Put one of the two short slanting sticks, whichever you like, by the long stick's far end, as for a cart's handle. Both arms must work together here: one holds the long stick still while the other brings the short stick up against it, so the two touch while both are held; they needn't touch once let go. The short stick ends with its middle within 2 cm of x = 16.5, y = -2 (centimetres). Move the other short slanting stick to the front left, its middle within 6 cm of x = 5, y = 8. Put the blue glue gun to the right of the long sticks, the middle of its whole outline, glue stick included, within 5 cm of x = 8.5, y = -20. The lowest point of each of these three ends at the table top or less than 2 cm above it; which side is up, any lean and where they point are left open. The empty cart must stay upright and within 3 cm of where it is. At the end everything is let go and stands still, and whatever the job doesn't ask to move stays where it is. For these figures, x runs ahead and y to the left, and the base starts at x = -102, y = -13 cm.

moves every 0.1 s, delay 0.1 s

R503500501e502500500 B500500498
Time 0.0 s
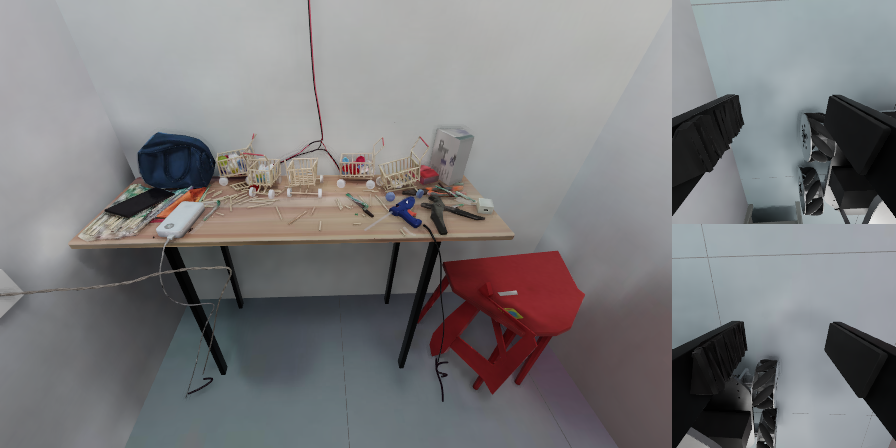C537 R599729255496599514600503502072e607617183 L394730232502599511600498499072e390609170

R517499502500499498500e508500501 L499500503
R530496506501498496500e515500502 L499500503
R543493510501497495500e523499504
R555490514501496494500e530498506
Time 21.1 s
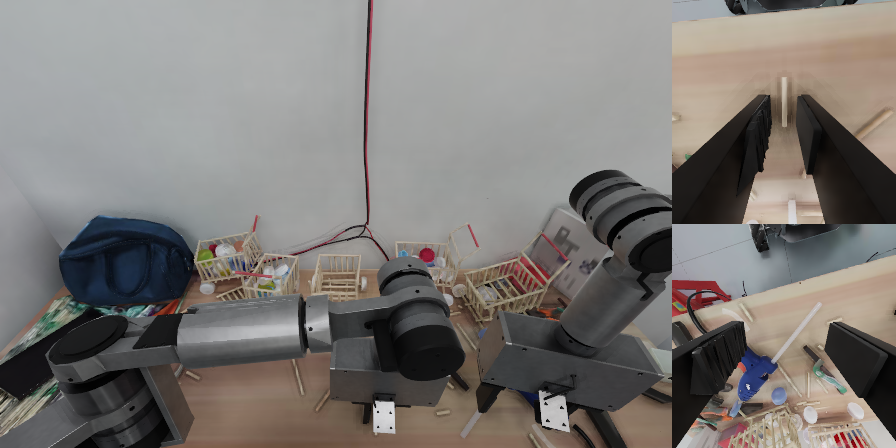C537 R566612293499600499403499523072e636524292 L520629297500600499400500505022e451562283

L500503500
L500503500
L500503500
L500503499
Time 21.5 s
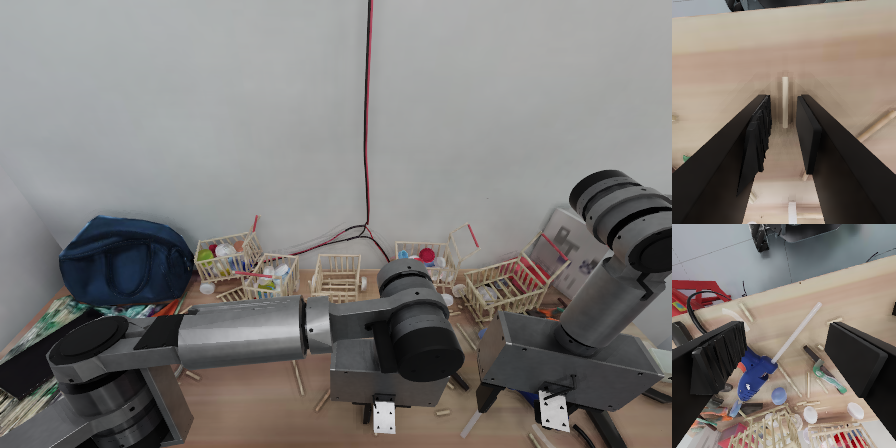C537 R566612293499600499403499523072e635524292 L520629297500600499400500505022e451562283

L500502500e500495501
L500502500e500494502
L500500500
L500500500
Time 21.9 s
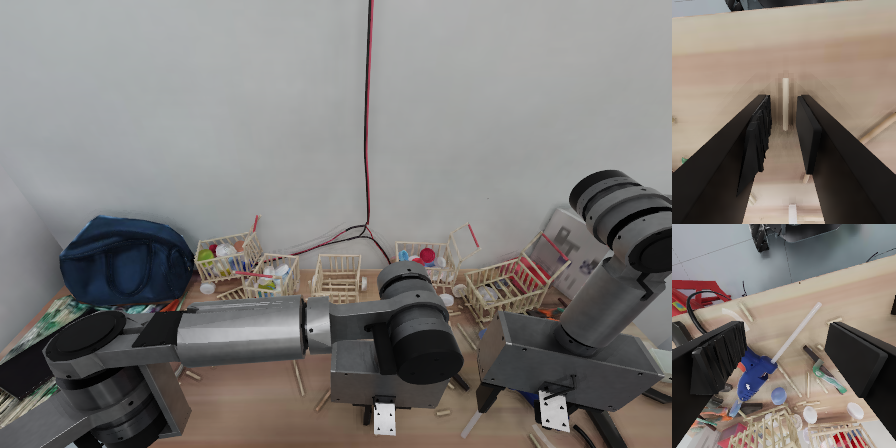C536 R566612293499600499403499523072e635524292 L520630297500600499400500505022e451561284

hold
hold
L500501500500500500484
L500501500500500500484
hold
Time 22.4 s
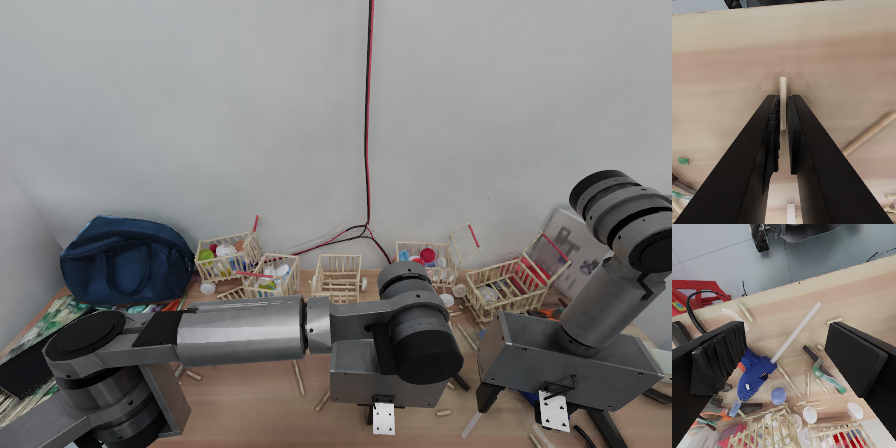C536 R566612293499600499403499523072e635524292 L519630297500600499400500505005e451561284

hold
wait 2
L501494500
L501488500
L491482500
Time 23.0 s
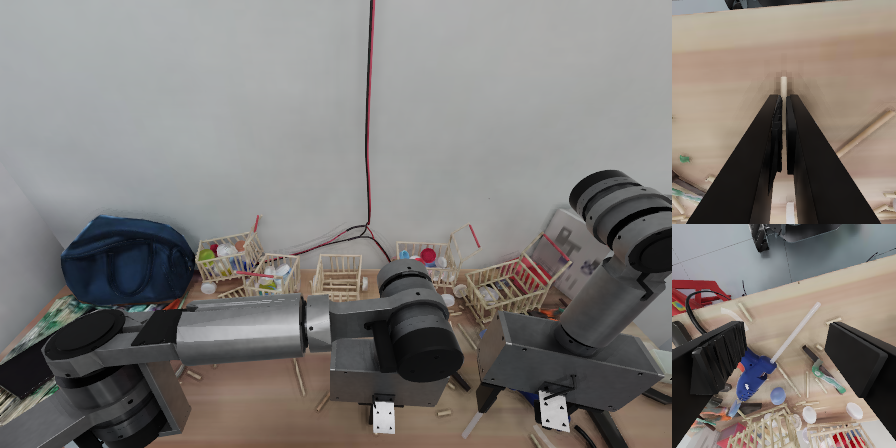C536 R566612293499600499403499523072e636524292 L520629297500600499400500505003e450561284

L481477499
L488486501
L498497501
hold
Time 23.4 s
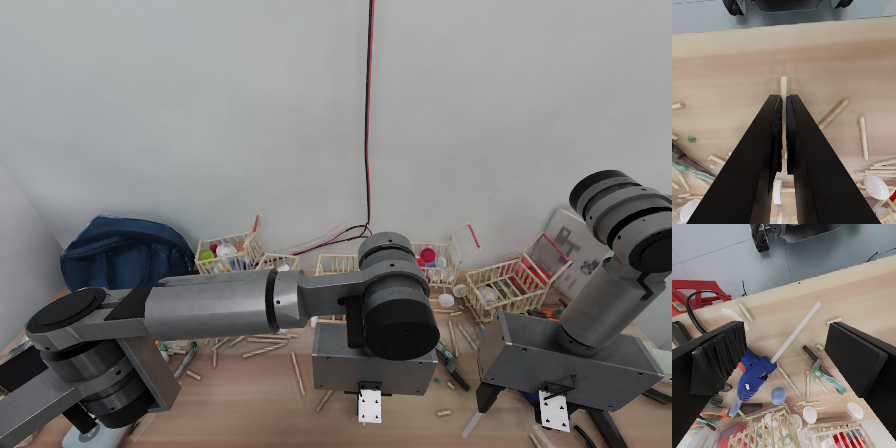C536 R566612293499600499403499523072e636524292 L514622297500600499400500505003e445558288

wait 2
L498500501e497500502
L492500505501497499500e490499507
L485500510502494499500e480498513
L476501512503492499500e471496516
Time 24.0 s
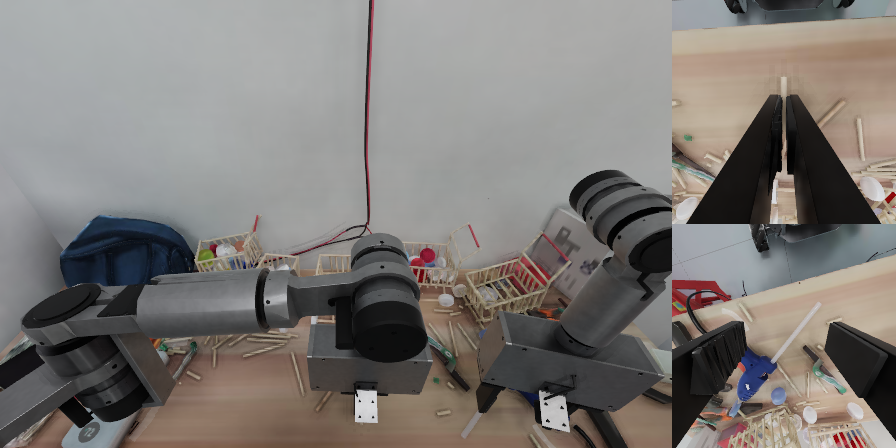C536 R566612293499600499403499523072e636524292 L512622298501600500400501502003e442558290

L468502511503490499500e463495519
L461505509501489499500e457495518
L455507504500489500500e453494516
L451508498500489501500e452494513
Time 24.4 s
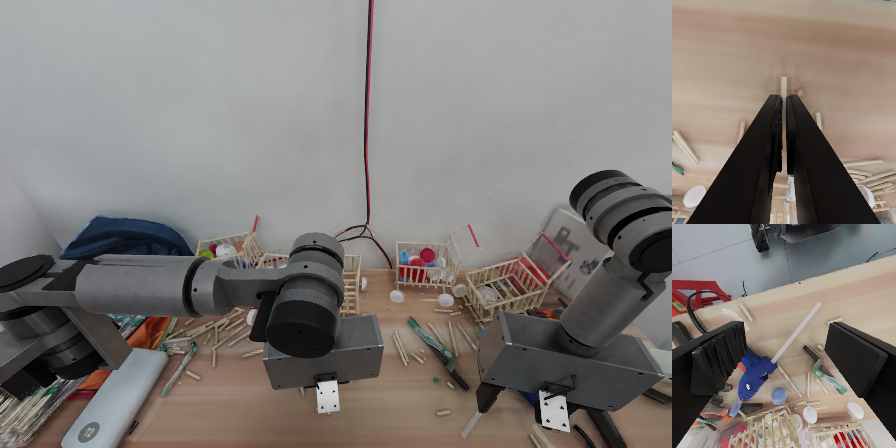C536 R566612293499600499403499523072e636524292 L498623302502600503401503486003e426556297

L452509493499489501500e453495510
L454510489498490501500e457496506
L460508488498491501500e462497503
L469506489498493501500e472497501
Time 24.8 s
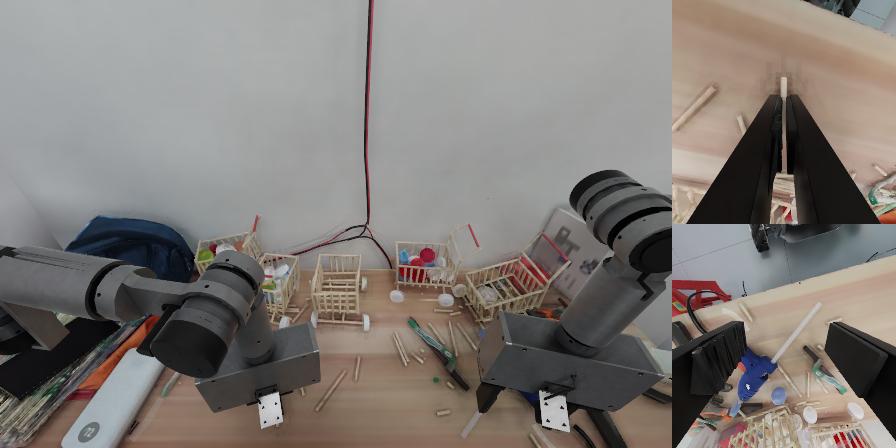C537 R566612293499600499403499523072e636524292 L478627298500600501405501470003e408554301

L482504493498496500500e483498500
L493502497e494500500
hold
hold
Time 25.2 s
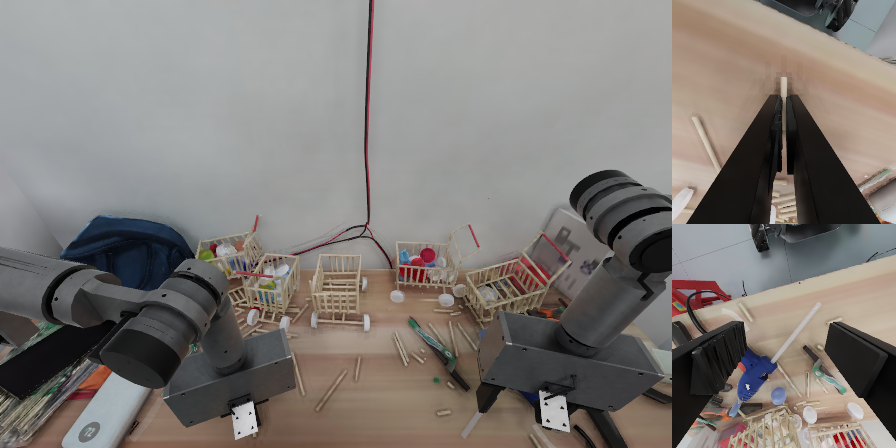C537 R566612293499600499403499523072e636524292 L471628295500600499406500465003e401553301

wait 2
L500503500
L500507500
L500505500500500501519
L500501500500500501519
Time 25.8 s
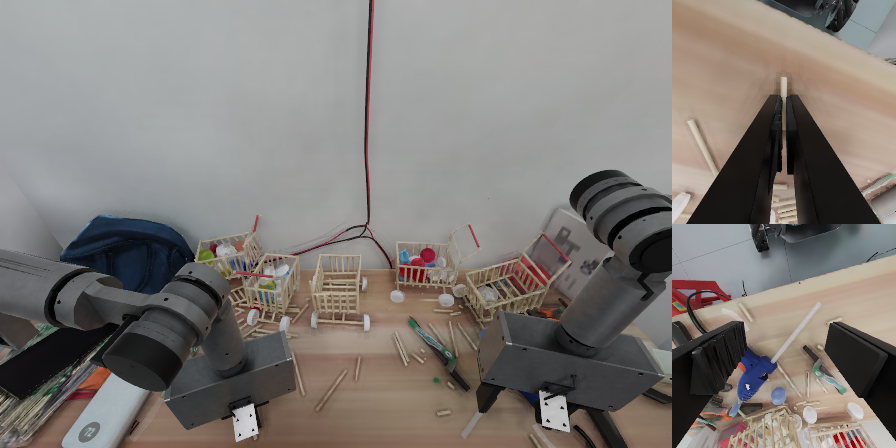C536 R566612293499600499403499523072e636524292 L471629295500600499406500465011e401553301

hold
hold
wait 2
L500493500
L500485500
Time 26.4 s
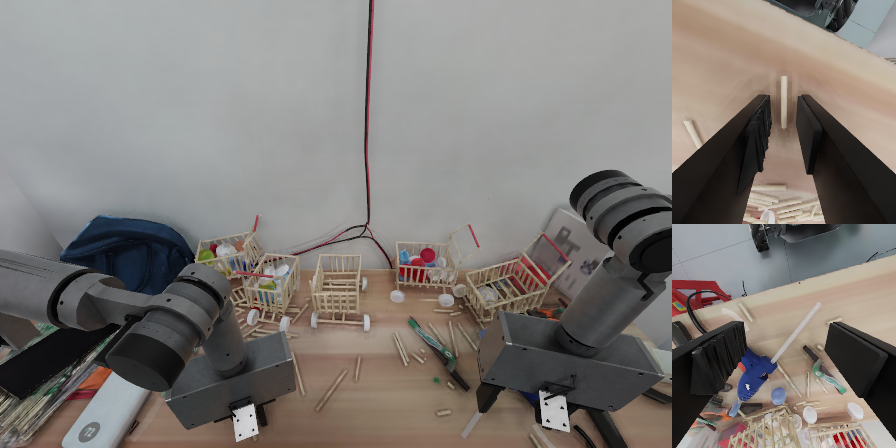C536 R566612293499600499403499523072e636524292 L471629295500600499406499465022e402553301

L502484500508500502500
L504486499516500505500
L506488498518501506500
L506488499518502507500e536493496
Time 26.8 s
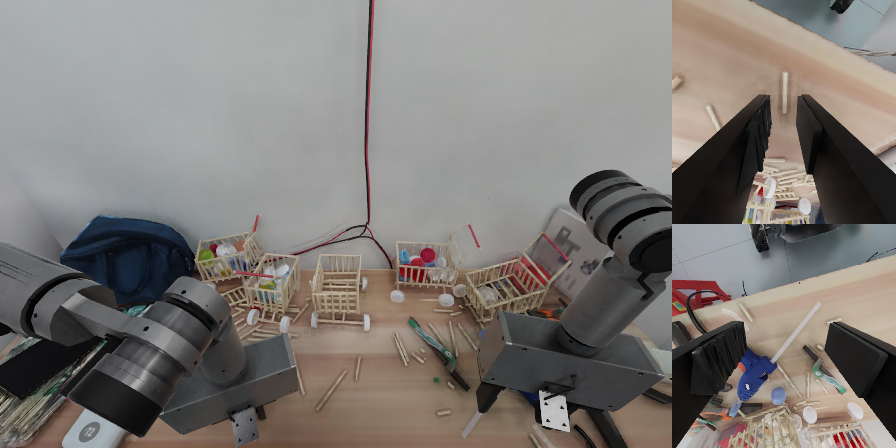C537 R566612293499600499403499523072e636524292 L472623295494599514407500464022e408548301

L505487498517501507500e537495494
L506488497517501506500
L504493499510501503500
L502499498
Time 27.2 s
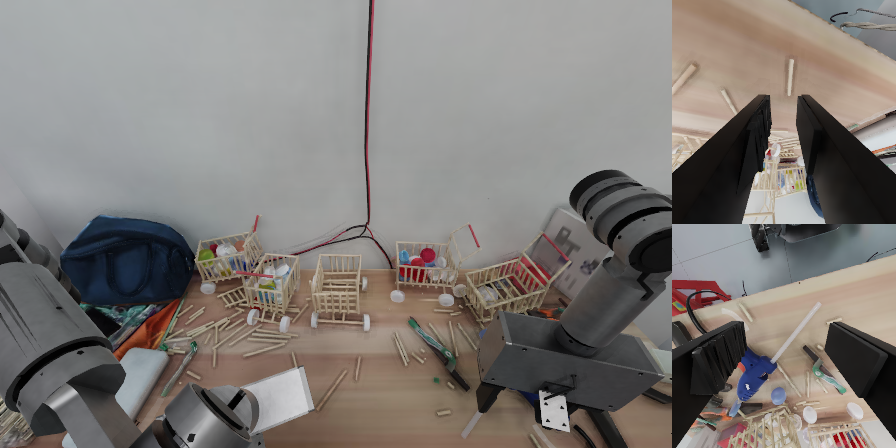C537 R566612293499600499403499523072e636524292 L474618294485591538406500465022e423544299

hold
hold
R496500505501500500500e496501502
R484498519504498500500e486505508
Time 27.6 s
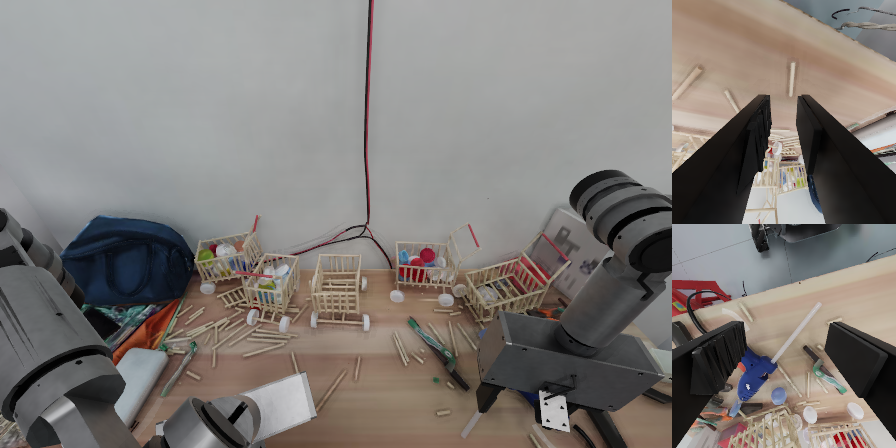C537 R565612293499600500403499523072e634524292 L474617294485591539406500465022e424544298

R469497535507496501500e473511515
R454497544508495501500e461519519
R443499546508496502500e451527520
R437503541506497502500e446534518
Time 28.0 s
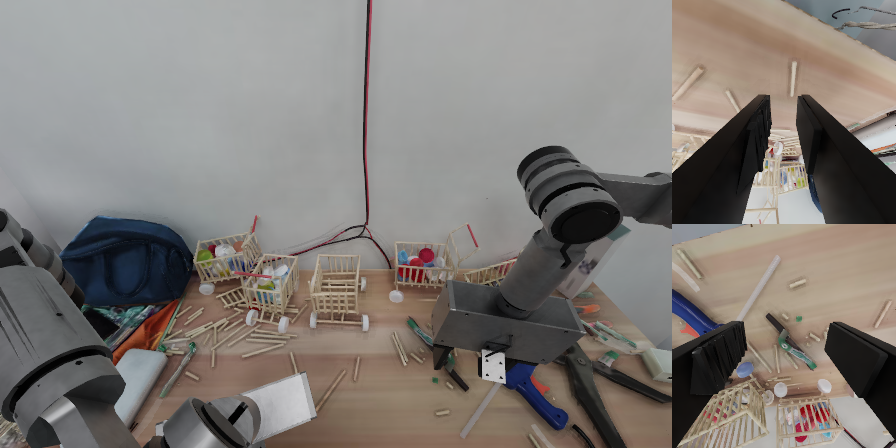C536 R550610310498599511402496517072e621530298 L474617294485591539406500465022e424544298

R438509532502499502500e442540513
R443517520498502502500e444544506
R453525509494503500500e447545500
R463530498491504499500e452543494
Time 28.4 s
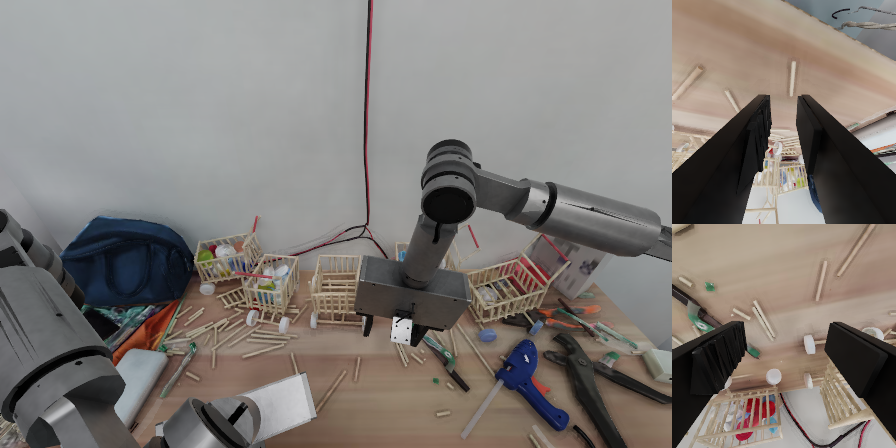C536 R525615323496599514402493517072e598546302 L474617294485591539406500465022e424544298

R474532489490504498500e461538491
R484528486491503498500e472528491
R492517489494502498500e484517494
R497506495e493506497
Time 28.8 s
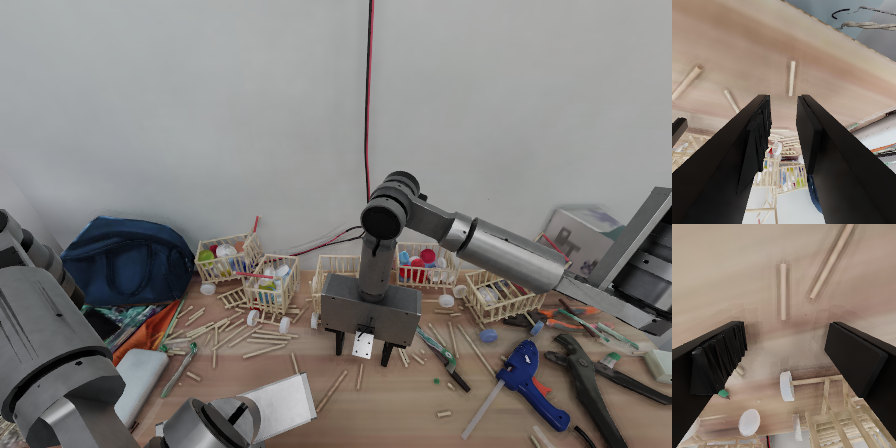C536 R515626320499600502403499523072e584560300 L474617294485591539406500465022e424544298

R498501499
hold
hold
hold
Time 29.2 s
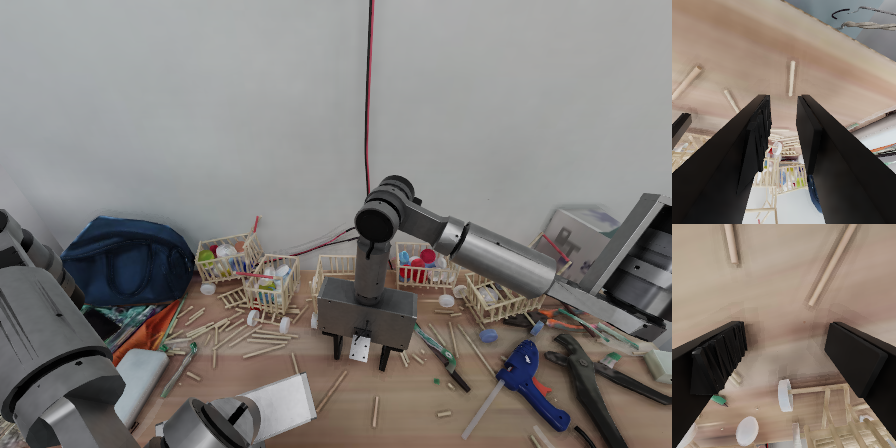C536 R515627319500600500403500523072e582561299 L474617294485591539406500465022e424544298

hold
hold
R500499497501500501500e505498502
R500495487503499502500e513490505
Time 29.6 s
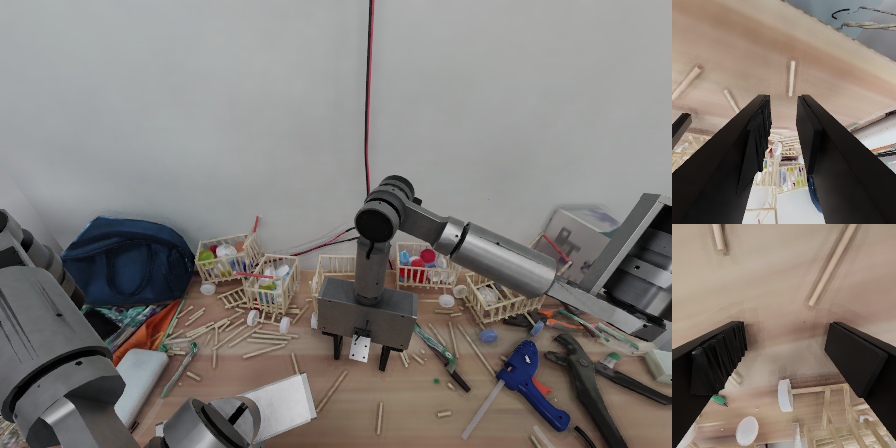C536 R515627319499600500403499523072e583560299 L474617294485591539406500465022e424544298

R506495473503498502500e520481507
R516499461500498500500e525477507
R525504459498499497500e523478505
R521505472498500497500e516485503
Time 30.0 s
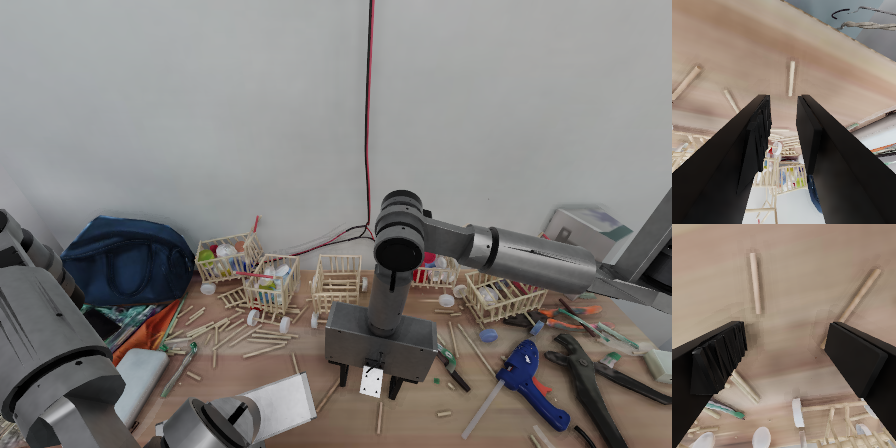C536 R519626305498600501402498521072e590554301 L474617294485591539406500465022e424544298

R510503490e507495501
R502500499
hold
hold
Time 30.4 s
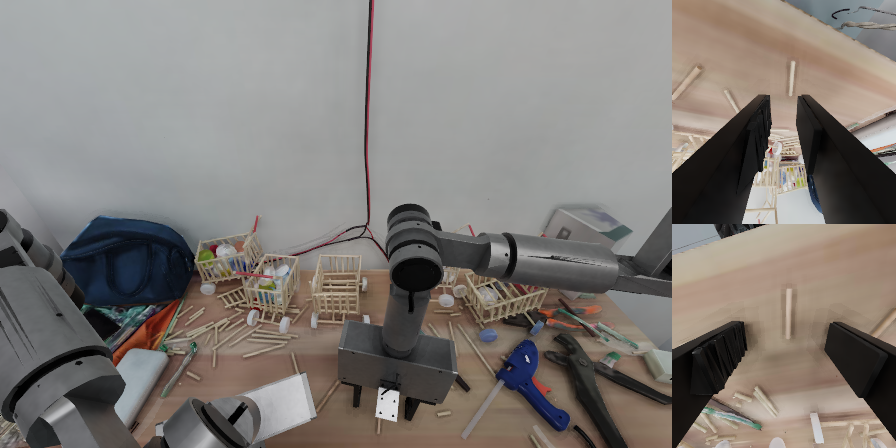C536 R523627300500600500402500521072e593551302 L474617294485591539406500465022e424544298

hold
R500501500500501501460
R499502500500503501460
R500502500500502500475
R500502500500500500485
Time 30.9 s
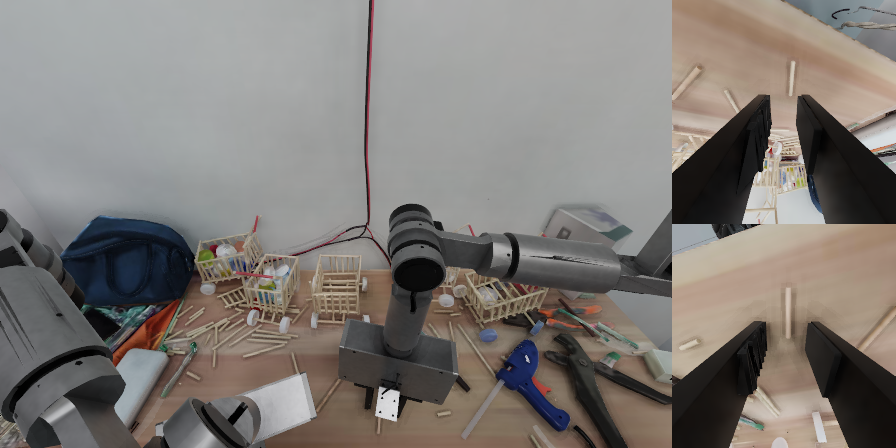C536 R523627300499600500403499524030e594551302 L474617294485591539406500465022e424544298

R500503500500500500495
R500503500
R500503500
R500503500
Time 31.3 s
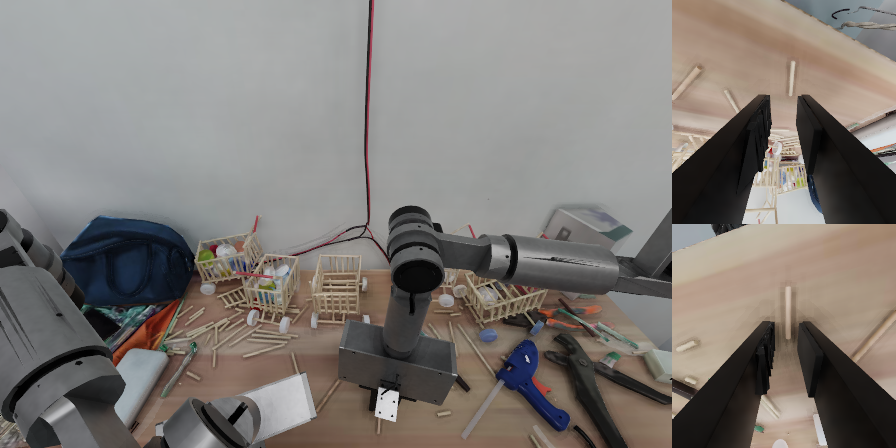C536 R523628300499600500403499524021e594551302 L474617294485591539406500465022e424544298

R500503500
R500503500
R500503500
R500502500
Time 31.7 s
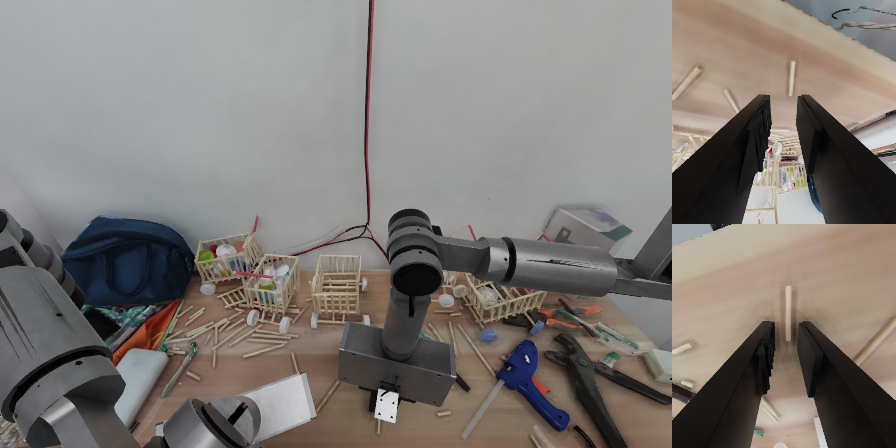C536 R523629300499600500403499524021e594552302 L474617294485591539406500465022e424544298

R500502499
R500503499
R499503500
R499503500
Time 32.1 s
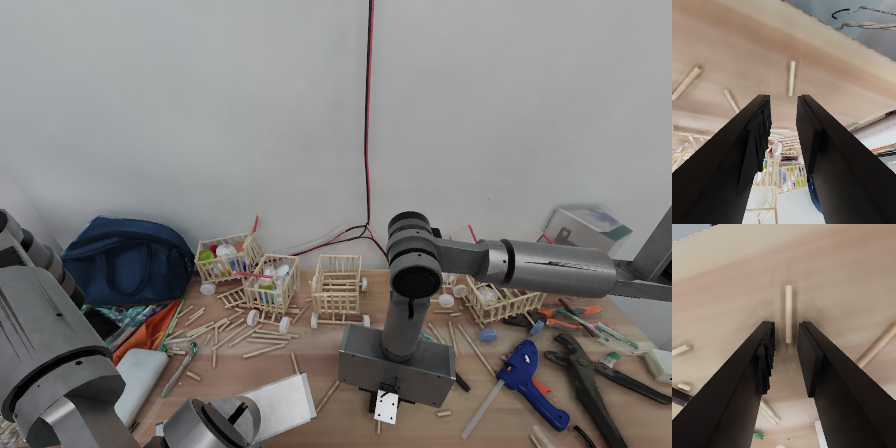C536 R523630300500600500403500524021e594552302 L474617294485591539406500465022e424544298

R500500500
R500500500
R500500500
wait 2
R500500500500500500485
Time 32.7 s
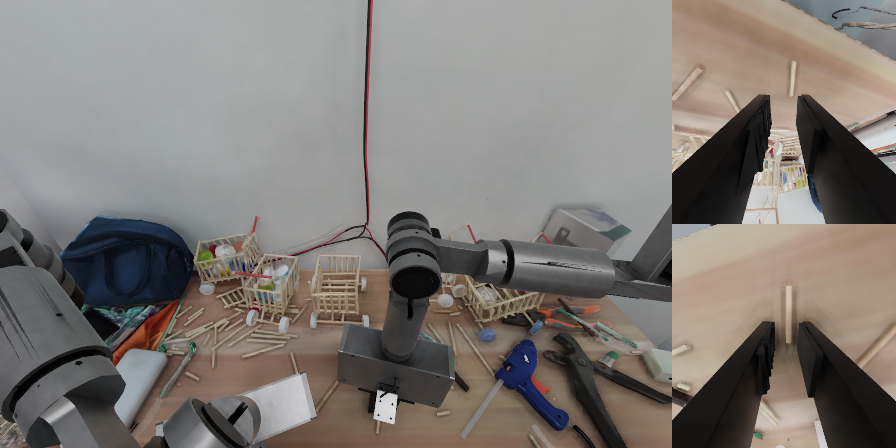C536 R522630300499600500403499524021e593552302 L474617294485591539406500465022e424544298

R500500500500500500485
hold
hold
hold
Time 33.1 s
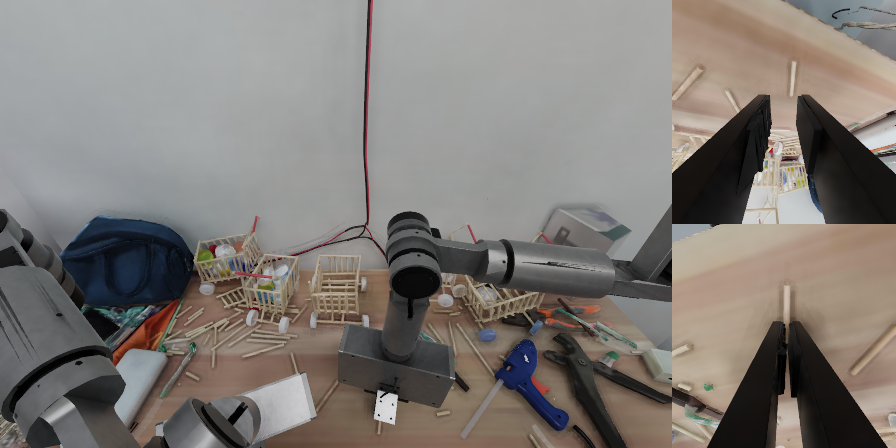C536 R523630300500600500403500524003e593552302 L474617294485591539406500465022e424544298

hold
R500494500
R500488500
R490481503
R480476506
R486486503
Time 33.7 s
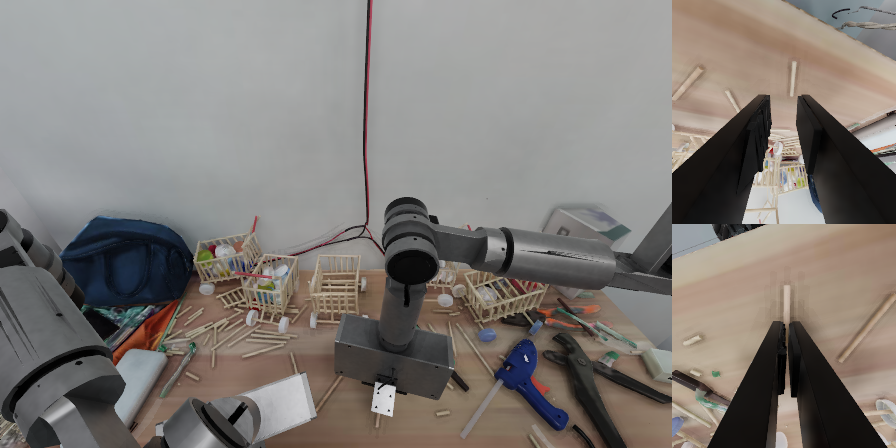C536 R520624301500600500403500524003e591550302 L474617294485591539406500465022e424544298

R496497500
hold
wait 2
R492502506501500501500e495501499
R474505520504500503500e482503496
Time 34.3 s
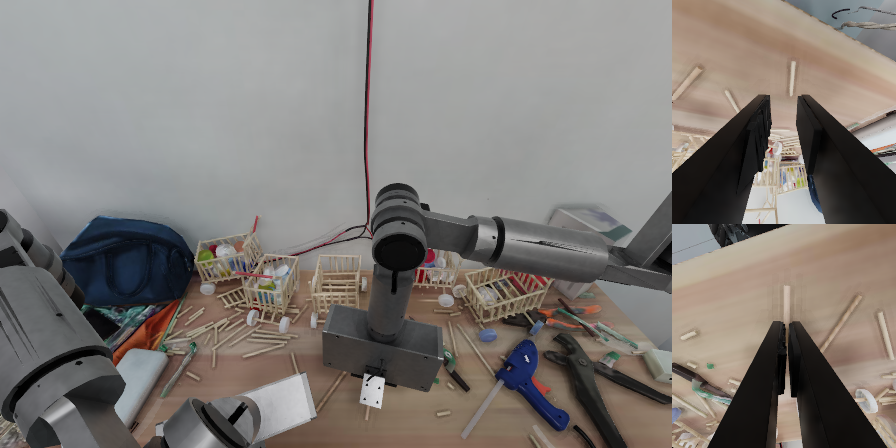C536 R517622302499600501403499524003e587548301 L474617294485591539406500465022e424544298

R455507534508500505500e469504492
R447509541510499506500e461505489
R452510539510499504500e461506486
R464509531509499502500e466505486
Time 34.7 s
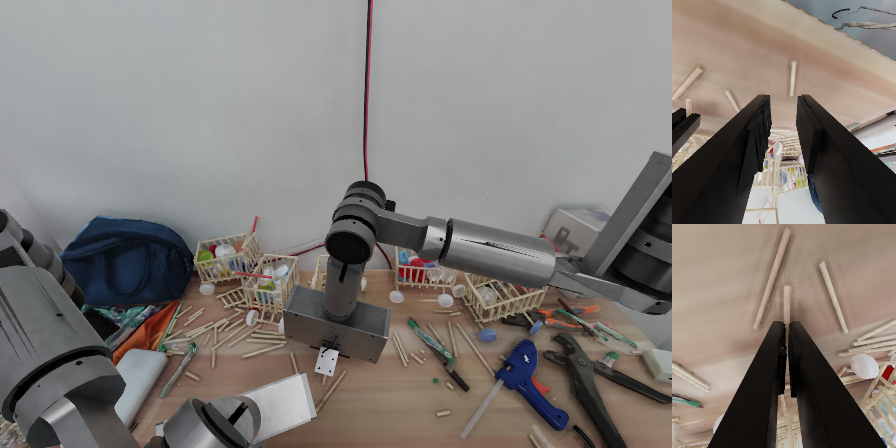C536 R498625318492599514403489522003e575550298 L474617294485591539406500465022e424544298

R479506517505499501500e480503491
R493503505e492501496
hold
hold
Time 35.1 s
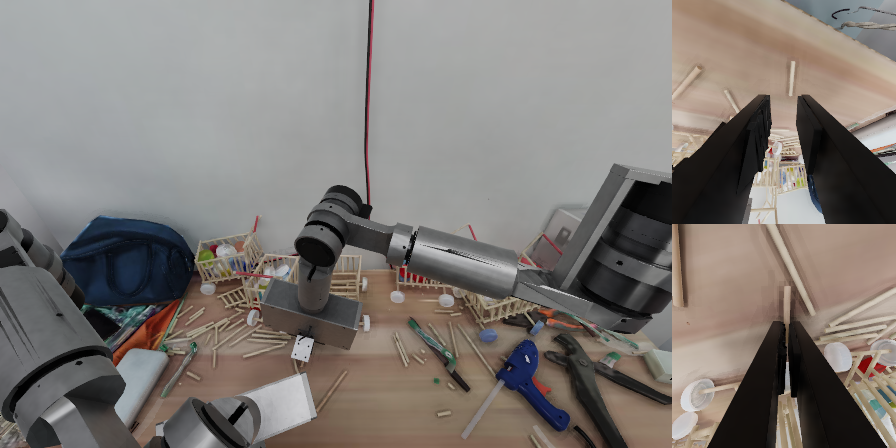C536 R491627325490597520403486521003e567551294 L474617294485591539406500465022e424544298

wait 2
L505503505e504503499
L518510516502500501500e513509497
L528518526505500502500e523516493
L531521531507500503500e527520491
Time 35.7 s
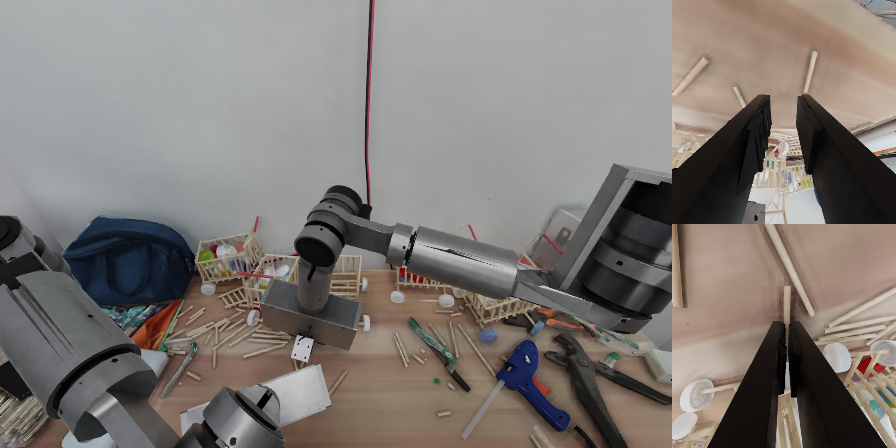C536 R491627325490597520403486521003e567551294 L479620300484589542407500464022e427546297

L526518529507500503500e524519490
L515512519504500502500e515512493
L505505507e505505497
hold
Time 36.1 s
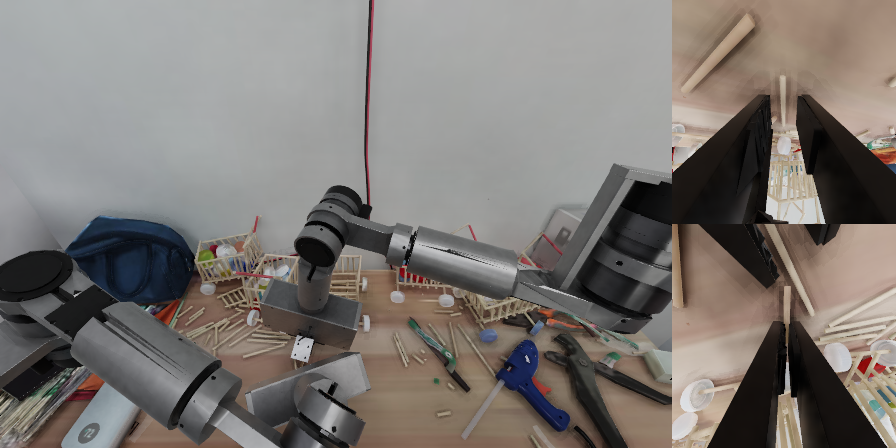C536 R491627325490597520403486521003e567551294 L488626310481585549406500465022e435552294

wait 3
L501502500
L501503500
L500502500
L500502500
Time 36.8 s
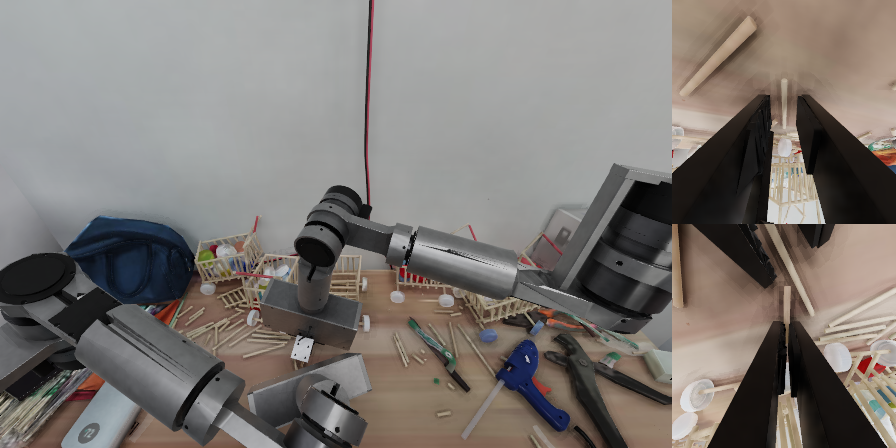C536 R491627325490597520403486521003e567551294 L488627310481585549406500465022e436553294

L500502500
L500502500
L500503500
L500503500
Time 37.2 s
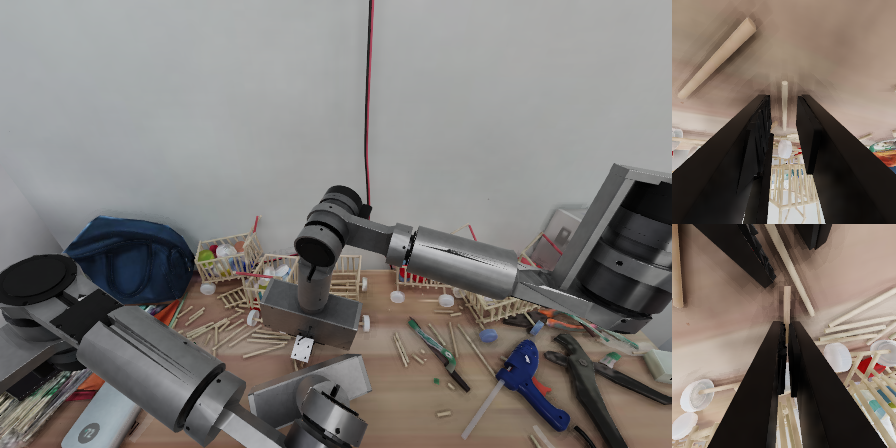C536 R491627325490597520403486521003e567551294 L488628310481585549406499465022e436553294

L500502500
L500502500
L500500500
L500500500
hold
L500500500
L499499499
hold
L500500500500500500483
L501500500500500500483
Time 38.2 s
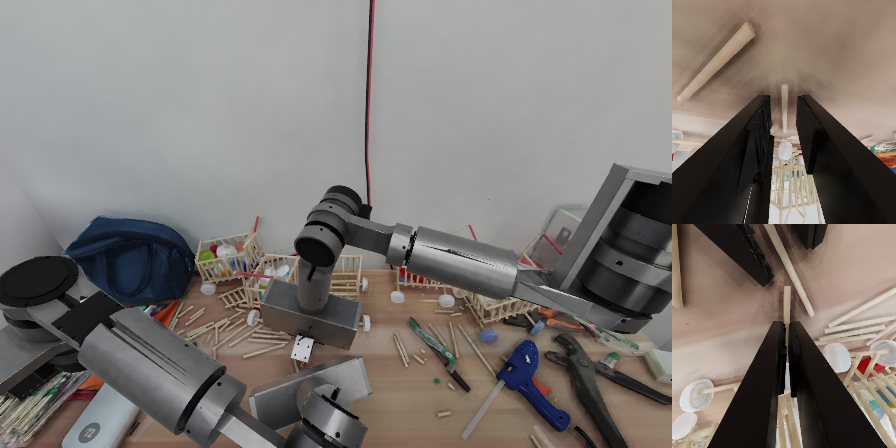C536 R491627325490597520403486521003e567551294 L488628310481585549406499465014e436554294

hold
hold
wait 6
R500501501
R500502500
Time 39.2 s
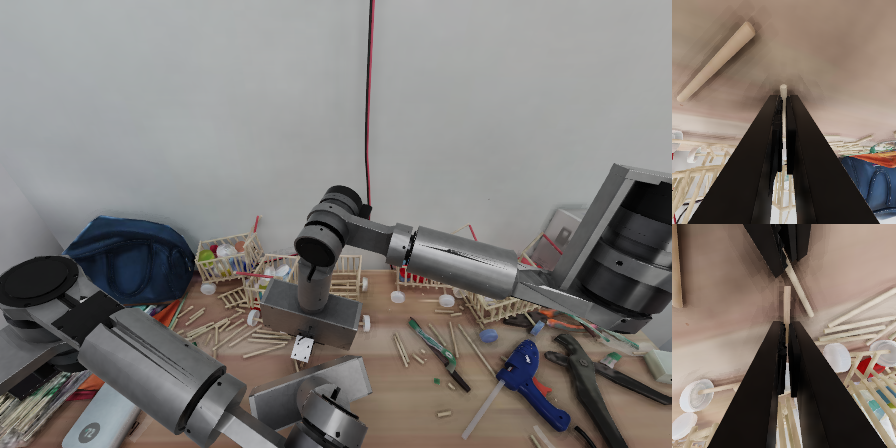C536 R491627325490597520403486521003e567551294 L488628310481585549406499465003e436554294

R500502500
R500503500
R500503500
R500503500
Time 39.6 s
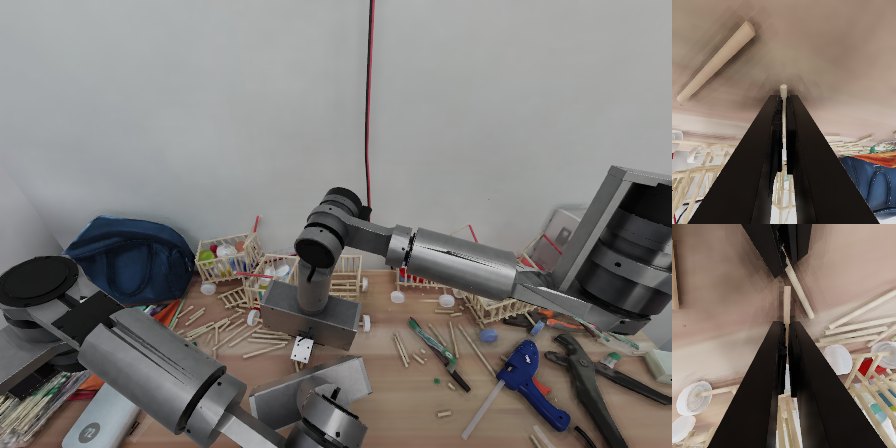C536 R490628325490598520403486521003e567551294 L488628310481585549406499465003e436554294

R499502499
R498501499
R498500500
R498500499
